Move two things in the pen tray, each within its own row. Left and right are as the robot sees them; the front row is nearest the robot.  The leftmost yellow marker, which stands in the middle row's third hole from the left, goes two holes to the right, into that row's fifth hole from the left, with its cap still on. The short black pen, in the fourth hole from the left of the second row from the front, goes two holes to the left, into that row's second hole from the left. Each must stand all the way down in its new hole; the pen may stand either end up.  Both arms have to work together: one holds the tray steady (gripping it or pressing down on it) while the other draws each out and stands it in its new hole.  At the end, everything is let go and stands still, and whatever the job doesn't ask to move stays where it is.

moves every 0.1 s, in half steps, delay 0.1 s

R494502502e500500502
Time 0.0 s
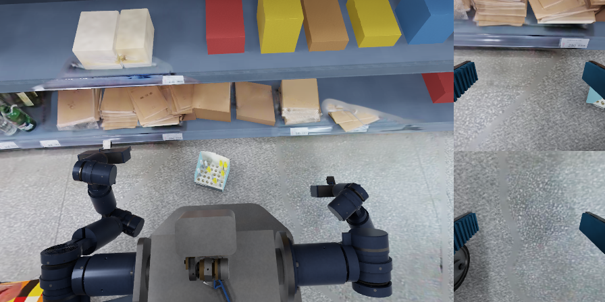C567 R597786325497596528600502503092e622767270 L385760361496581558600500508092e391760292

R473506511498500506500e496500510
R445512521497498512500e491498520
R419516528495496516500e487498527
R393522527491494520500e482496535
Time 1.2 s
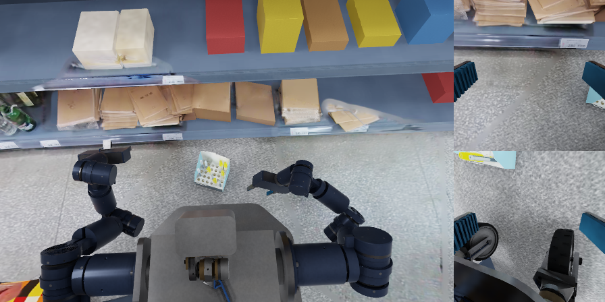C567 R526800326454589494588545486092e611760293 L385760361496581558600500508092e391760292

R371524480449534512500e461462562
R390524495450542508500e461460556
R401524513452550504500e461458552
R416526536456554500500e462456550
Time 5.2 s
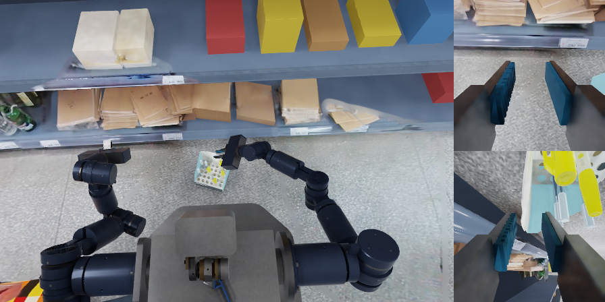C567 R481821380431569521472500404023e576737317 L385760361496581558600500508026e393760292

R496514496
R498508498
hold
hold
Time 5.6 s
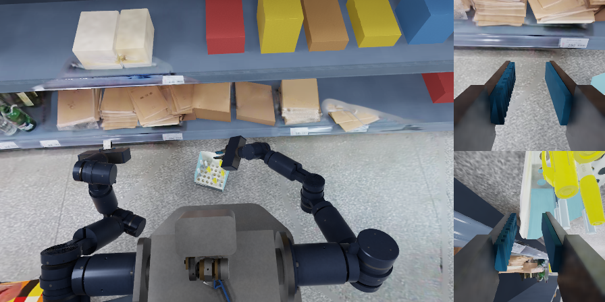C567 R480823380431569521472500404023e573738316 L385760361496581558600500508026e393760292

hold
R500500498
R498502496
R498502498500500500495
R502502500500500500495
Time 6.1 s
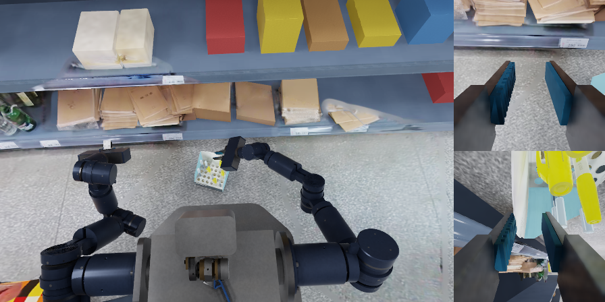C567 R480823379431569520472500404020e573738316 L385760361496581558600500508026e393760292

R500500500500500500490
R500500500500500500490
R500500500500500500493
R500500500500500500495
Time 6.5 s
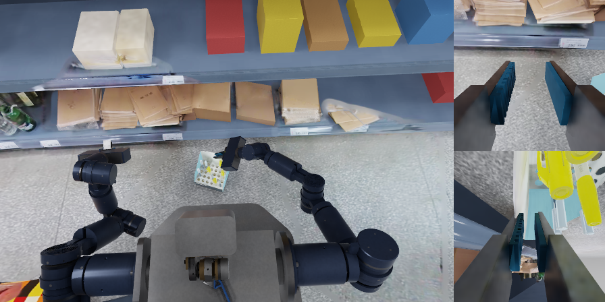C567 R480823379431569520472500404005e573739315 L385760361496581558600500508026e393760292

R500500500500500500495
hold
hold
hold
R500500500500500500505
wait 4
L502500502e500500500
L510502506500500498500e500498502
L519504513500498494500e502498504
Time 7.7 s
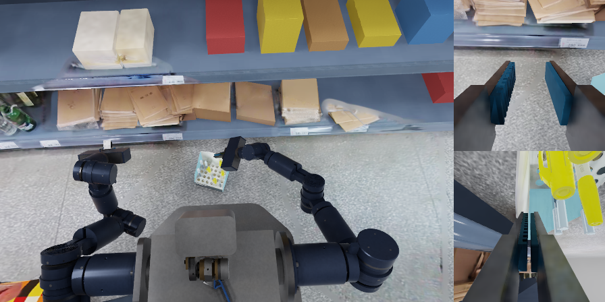C567 R480823379431569520472500404003e573739315 L385760361496581558600500508026e393760292

L529504521498498492500e502496506
L539506526498498490500e502494508
L547508530499496488500e502494508
L555512533497494486500e502492510
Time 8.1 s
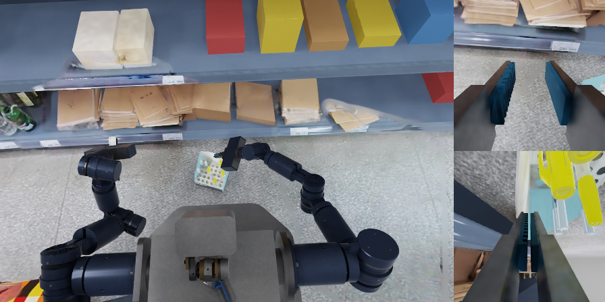C567 R480823379431569520472500404003e573739315 L393762367500582557599492511026e393759293

L564516533495494484500e503492512
L572520533493494482500e503490512
L577522532491492480500e503490512
L585528528489490477500e503490514
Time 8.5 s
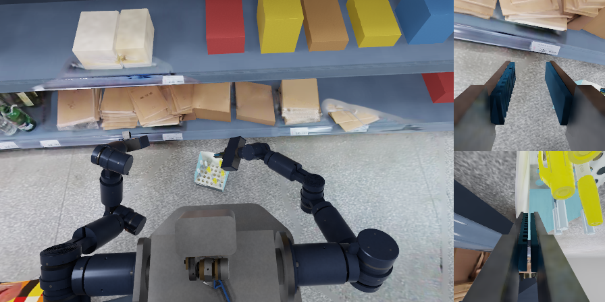C567 R480823379431569520472500404003e573739315 L408766374509585553596479518026e394757296

L589532524487490477500e503490512
L589536518485488475500e505488512
L592540512483484475500e505488512
L592544506479482477500e505486514
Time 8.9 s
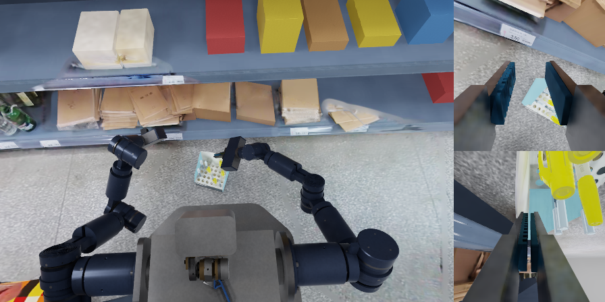C567 R480823379431569520472500404003e573739315 L425773378518587546589466529026e395755298

L590548500477480477500e505486516
L586550494475478477500e505486514
L581552488471474477500e505486514
L573550483471472479500e505486514
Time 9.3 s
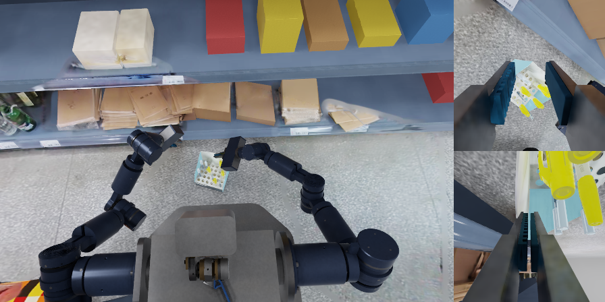C567 R480823379431569520472500404003e573739315 L443783377528590533575458551026e396752301

L571552481471472481500e505486514
L563550479469470482500e505484514
L555550477469468486500e505484514
L549548476469466488500e505486512
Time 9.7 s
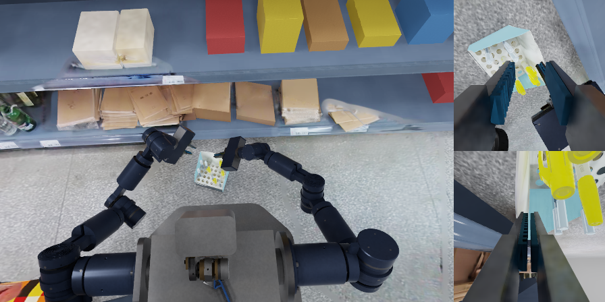C567 R480823379431569520472500404003e573739315 L458794373535592519554463576026e397750304

L543546476471466489500e506488510
L535540478472468491500e504490508
L527538479474470493500e504488510
L525534483476470495500e504488508
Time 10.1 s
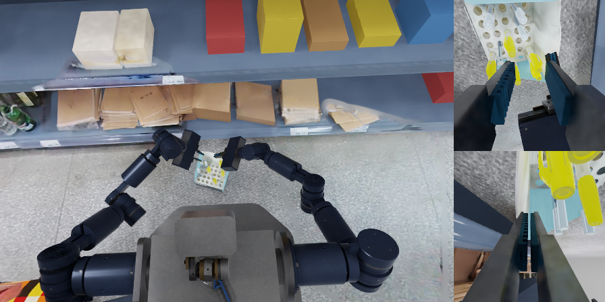C567 R480823379431569520472500404003e573739315 L466804368538592508530479593026e398747306

L519530485478472497500e506490508
L515528487480476497500e504492506
L511522488484480497500e502494504
L508516492488482497500e500496504
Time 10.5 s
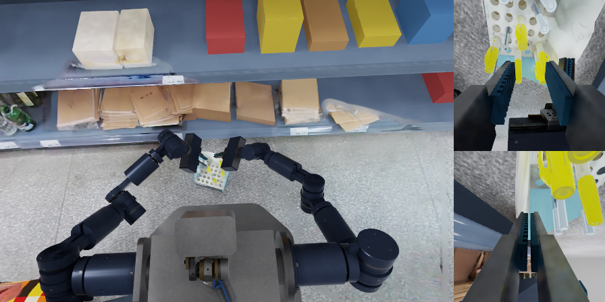C567 R480823379431569520472500404003e573739315 L470811365540592501510494599026e399745308

L504512494490486500500e500496502
L502508496494492500500e502496502
Le500500500
hold
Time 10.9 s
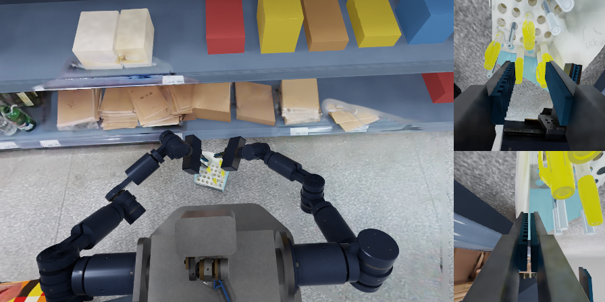C567 R480823379431569520472500404003e573739315 L471813364541591500502500600026e399744308

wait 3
L500514498
L502526496
L502530496
L502532498
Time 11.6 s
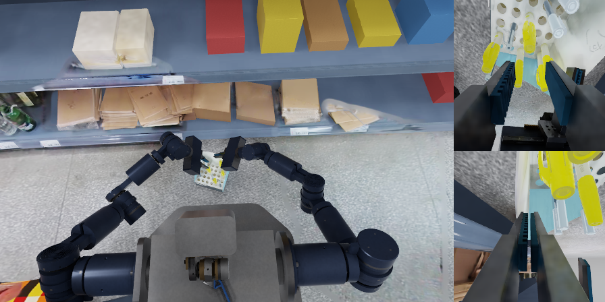C567 R480823379431569520472500404003e573739315 L472816364541591500501500600026e399745308

L500526498
L500518498
L500510500
hold
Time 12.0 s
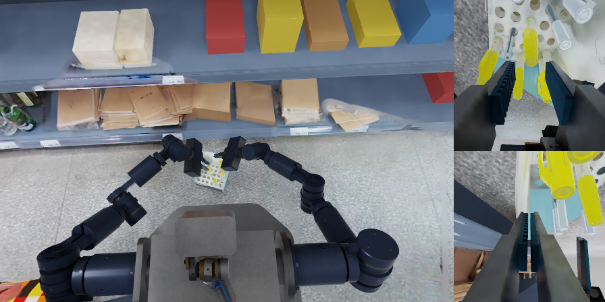C567 R480823379431569520472500404003e573739315 L472821363541591499501500600026e400746307

hold
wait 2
L500510500
L500520500
L500528500
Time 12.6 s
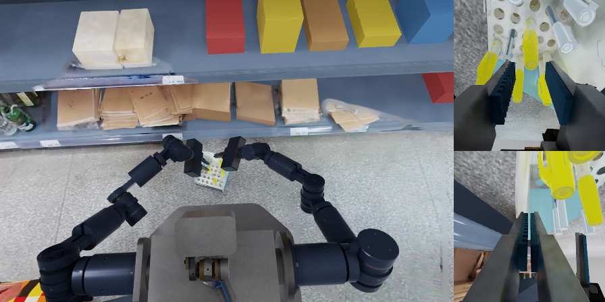C567 R480823379431569520472500404003e573739315 L472822363541591500502500600026e400746307

L500532500
L500526500
L500520500
L500510500
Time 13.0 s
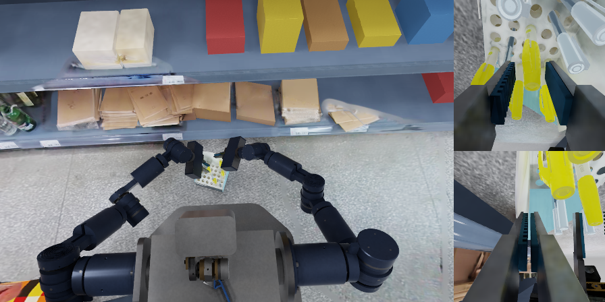C567 R480823379431569520472500404003e573739315 L472828363541591499502500600026e402746307

hold
hold
hold
L500500500500500500494
L500500500500500500494
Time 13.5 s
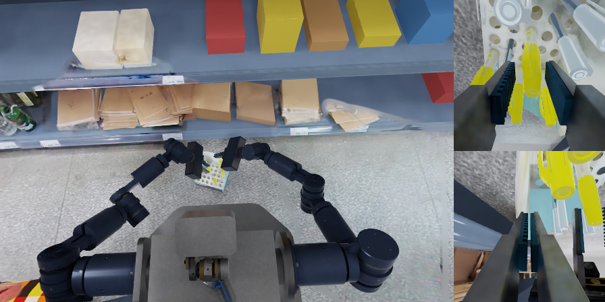C567 R480823379431569520472500404003e573739315 L472829363541591499502500600024e402746307

L500500500500500500488
L500500500500500500488
L500500500500500500490
L500500500500500500494
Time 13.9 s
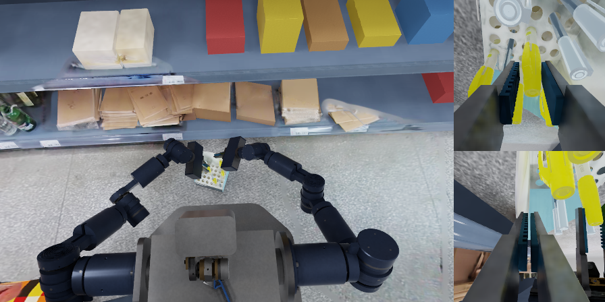C567 R480823379431569520472500404003e573739315 L472829363541591499502500600019e402746307

L500500500500500500494
L498490500500500500494
L494480500500500500504
L496464500
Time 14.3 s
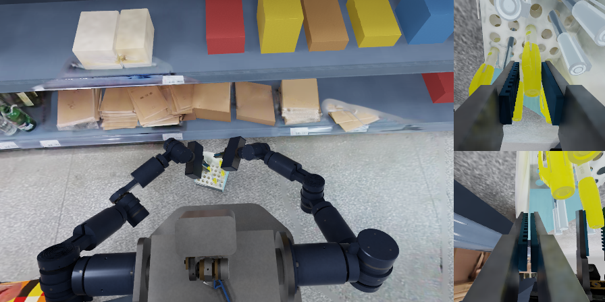C567 R480823379431569520472500404003e573739315 L472827363541591500502499600019e401746307

L500452500
L500442500
L500440502
L520458495
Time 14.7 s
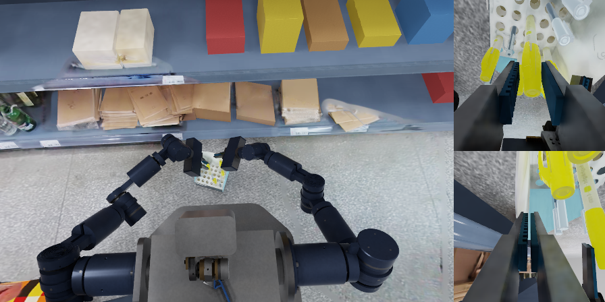C567 R480823379431569520472500404003e573739315 L472817363541591500502500600019e400746307

L541474488
L549488484
L549496486
L535508490
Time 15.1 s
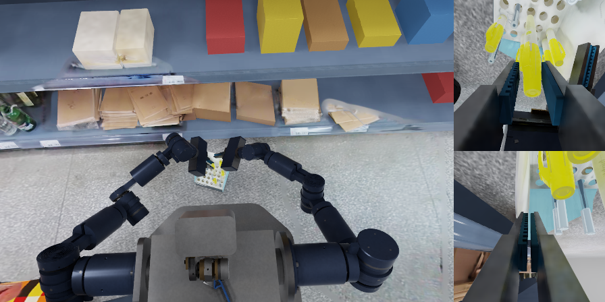C567 R480823379431569520472500404003e573739315 L479812361541591499502500600019e403744308

L520514493
L510516496
L502516500
L500508500
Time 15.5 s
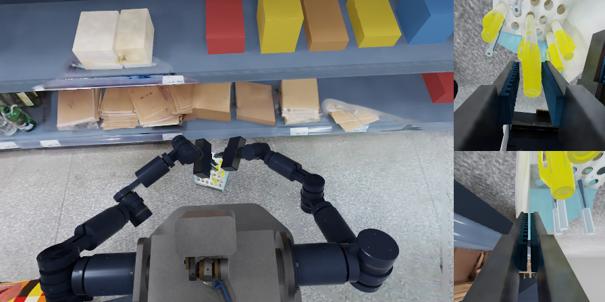C567 R480823379431569520472500404003e573739315 L483815360541591500501500600019e406744307

hold
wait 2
L500508500500500500507
L500516502
L500516500
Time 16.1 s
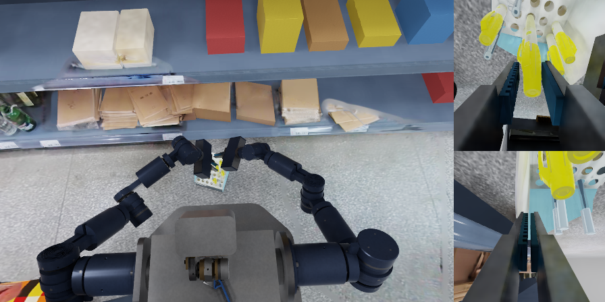C567 R480823379431569520472500404003e573739315 L483817360541591499502500600019e407744307

L500514500
L500508500
hold
hold
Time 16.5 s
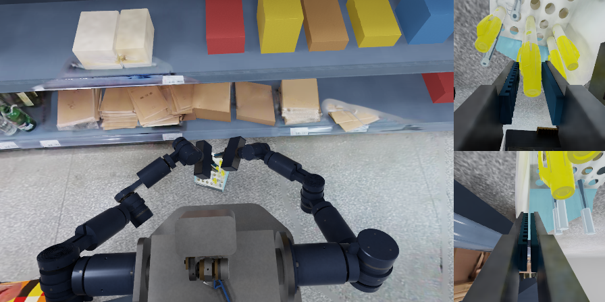C567 R480823379431569520472500404003e573739315 L483819360541591499502500600019e407744307

hold
L500510500
L500520500
L500526500
L500530500
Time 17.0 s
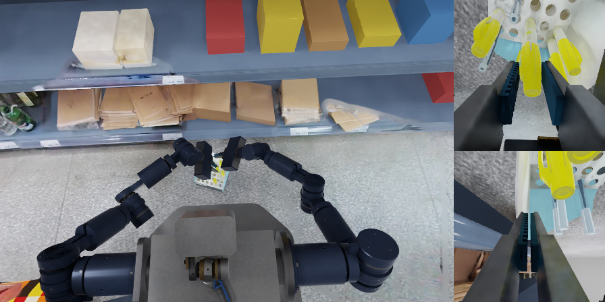C567 R480823379431569520472500404003e573739315 L483822360541591499502500600019e408745307

L502530500
L502528500
L500520500
L500512500
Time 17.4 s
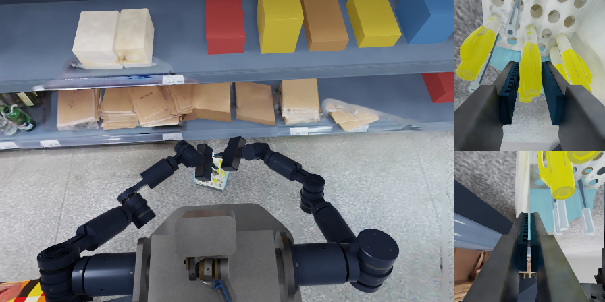C567 R480823379431569520472500404003e573739315 L483828360541591500502500600019e410744306

L500506502
L500500502
L500500500
hold
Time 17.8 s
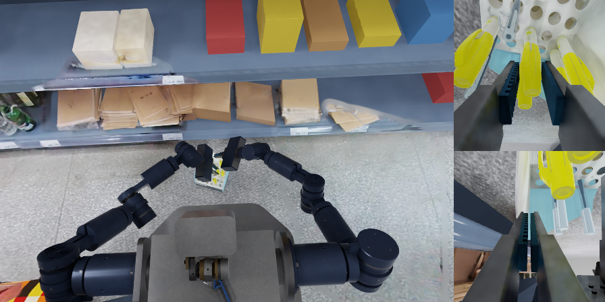C567 R480823379431569520472500404003e573739315 L483829360541591499502500600019e410744306

L500500498500500500514
L500500500500500500506
hold
hold
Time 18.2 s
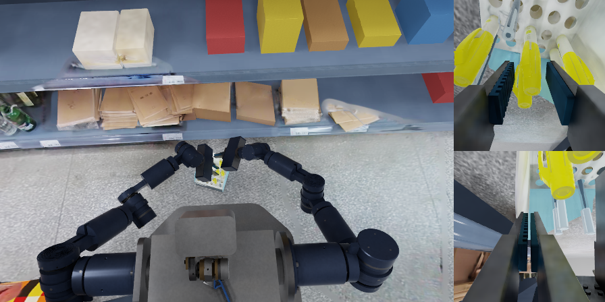C567 R480823379431569520472500404003e573739315 L483829360541591499502500600026e410744306

hold
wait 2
L498490500
L496478500
L496462500
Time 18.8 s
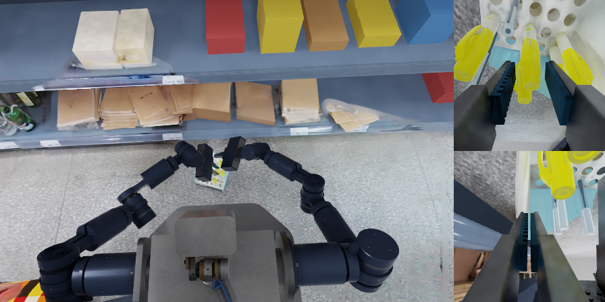C567 R480823379431569520472500404003e573739315 L484827360541591500502499600026e410744306

L498450500
L490460496499498514495
L482470489499494526495
L479486489498492534494
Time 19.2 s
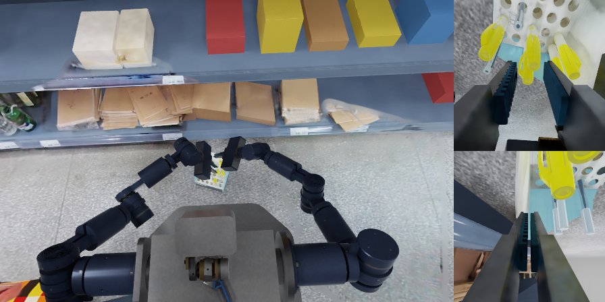C567 R480823379431569520472500404003e573739315 L481819359535594499499501600023e409743307

L473500489498492540495
L482508491499496526500
L492514494499498512500
L496518498e517508489
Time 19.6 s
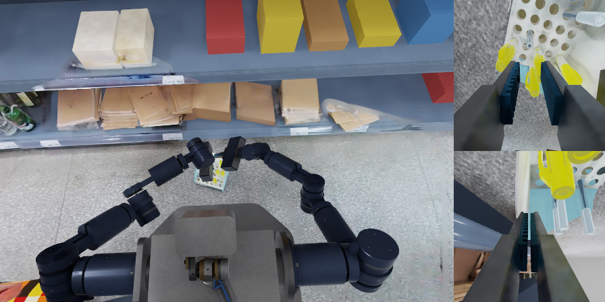C567 R480823379431569520472500404003e573739315 L476820356513599499494502600018e418737308

L502516500e513510487
L502510498
hold
hold
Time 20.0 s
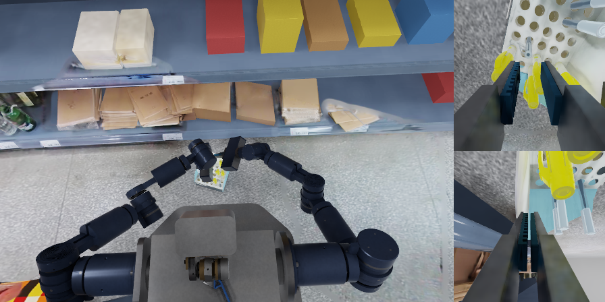C567 R480823379431569520472500404003e573739315 L477822357512599499494501600018e420738307

hold
L500506498
L498512498
L498524500
L500532500
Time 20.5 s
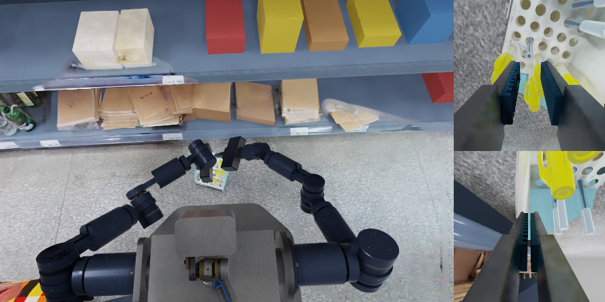C567 R480823379431569520472500404003e573739315 L476825357512599499494501600018e420738307

L502536500
L502536498
L502530498
L502524500
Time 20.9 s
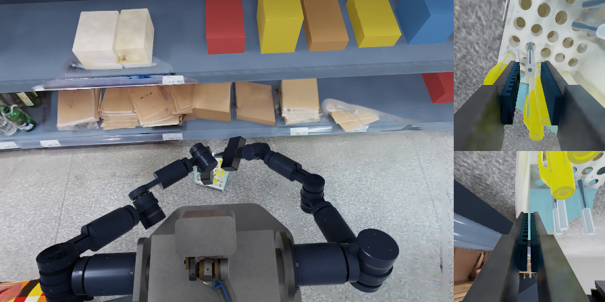C567 R480823379431569520472500404003e573739315 L476832356512599499494502600018e422737306

L502512500
hold
hold
hold
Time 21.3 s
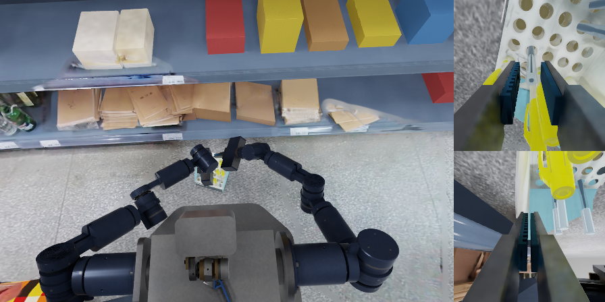C567 R480823379431569520472500404003e573739315 L476834356512599499494502600018e424736306

L500500500500500500494
L500498500500500500494
L502500500500500500492
L500500500500500500492
L500498502500500498495e494508500
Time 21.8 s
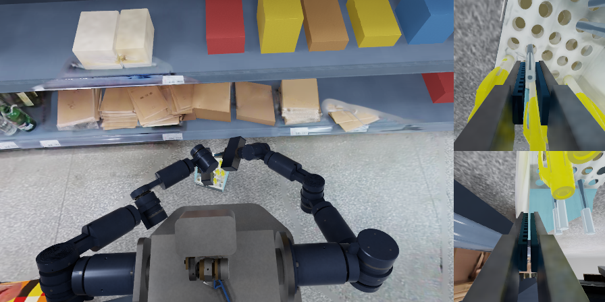C567 R480823379431569520472500404003e573739315 L477833357512599500494501600008e424736306

L502500498500500500495
L500502500500500500495
L496492500500500500504
L492482500
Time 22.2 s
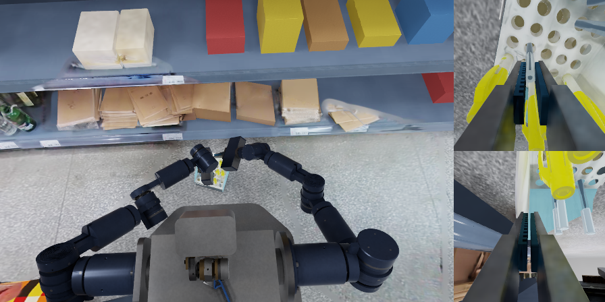C567 R480823379431569520472500404003e573739315 L477832357513599500494501600008e423737306

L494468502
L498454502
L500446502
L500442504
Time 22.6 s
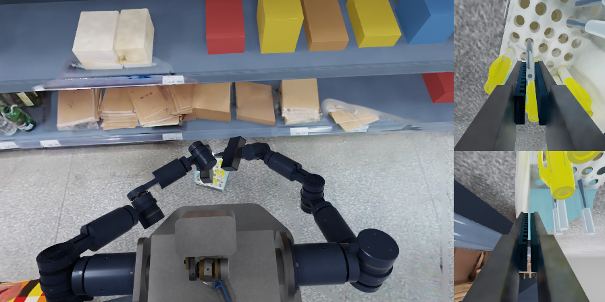C567 R480823379431569520472500404003e573739315 L477825357513599499494501600005e420738307

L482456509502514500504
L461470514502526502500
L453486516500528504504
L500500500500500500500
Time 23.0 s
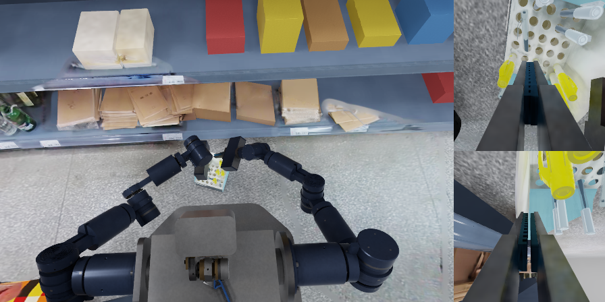C567 R480823379431569520472500404003e573739315 L472817358511599498507501600000e416738308

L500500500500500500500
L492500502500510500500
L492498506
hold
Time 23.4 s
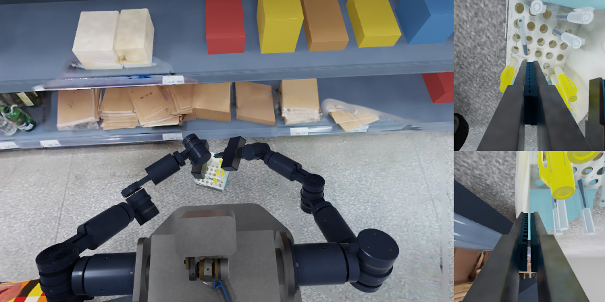C567 R480823379431569520472500404003e573739315 L471817359511599498511501599000e415738309

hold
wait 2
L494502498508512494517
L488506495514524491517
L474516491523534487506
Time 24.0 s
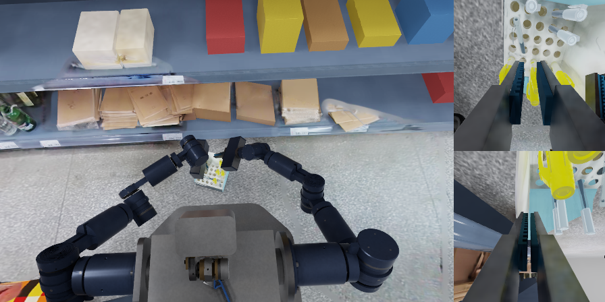C567 R480823379431569520472500404003e573739315 L470816359514599502517496599014e410742307

L472514491529542481500
L469518486529546479500e409576438
L469516488531546479500e417566432
L469516488529542481500
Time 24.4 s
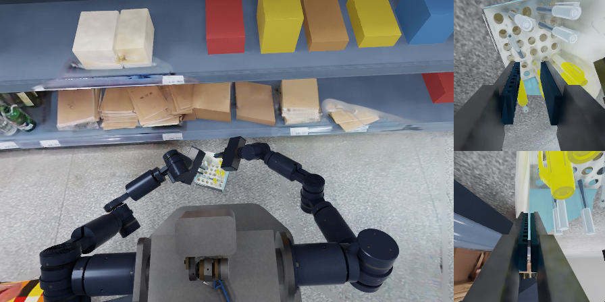C567 R480823379431569520472500404003e573739315 L465819357530594515546472584018e392756298

L471516489529544481500
L473516489529544479500
L471514489529542479500e422512450
L475514489529540481500e434504459
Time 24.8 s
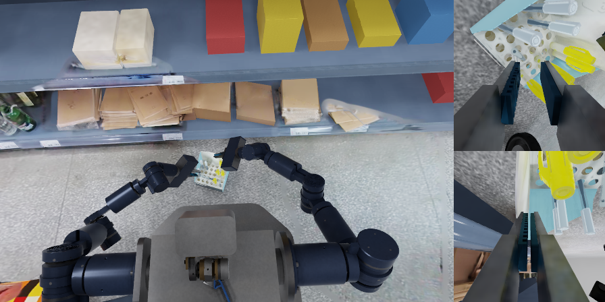C567 R480823379431569520472500404003e573739315 L458822355553582522566444550018e372761287

L482516491525538481500
L494524498515522489500
L506528502504506496500
L514532503
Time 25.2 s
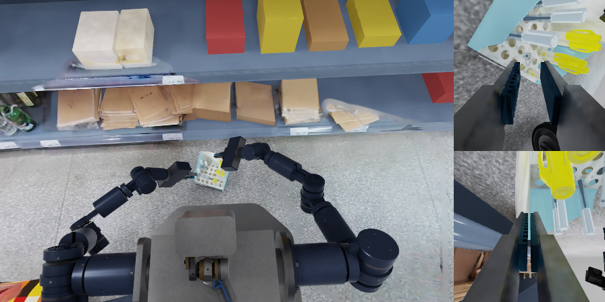C567 R480823379431569520472500404003e573739315 L457827354563574522568433530018e364762283

L518530505
L516524505
L512520505e524510497
L506510502e516508495
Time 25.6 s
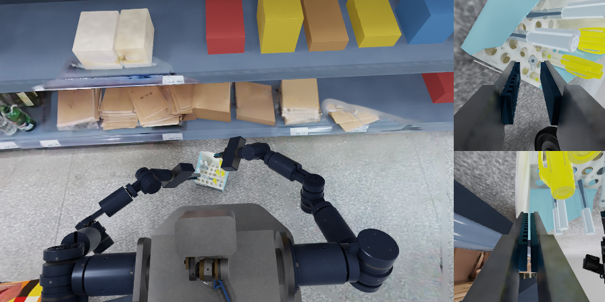C567 R480823379431569520472500404003e573739315 L460832355564574521568433530018e368763284

hold
hold
hold
L506506504
L512512507
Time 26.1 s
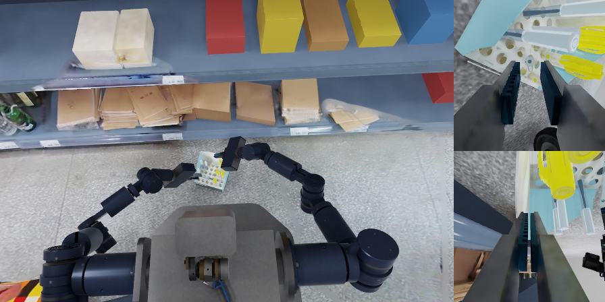C567 R480823379431569520472500404003e573739315 L461833354564574521568433530018e370763284

L516516505
L518518507
L516514507
L512510505
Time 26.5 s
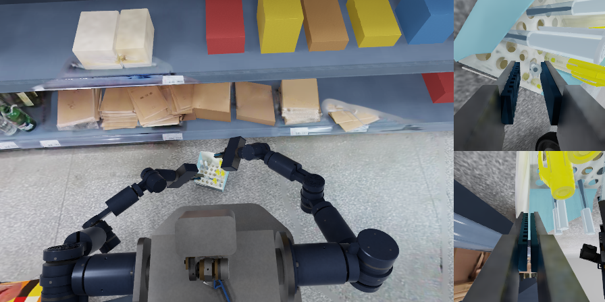C567 R480823379431569520472500404003e573739315 L463837356563574521568433530018e373764284

L506506502
hold
hold
hold
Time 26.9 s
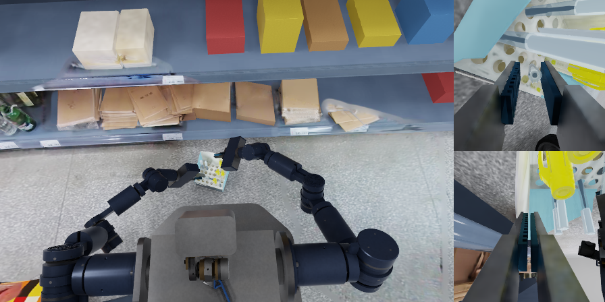C567 R480823379431569520472500404003e573739315 L464838356563574521568433530018e375764285

L502498502
L504496504
L502498504500500500493
L502498502500500500493
L500500500500500500491
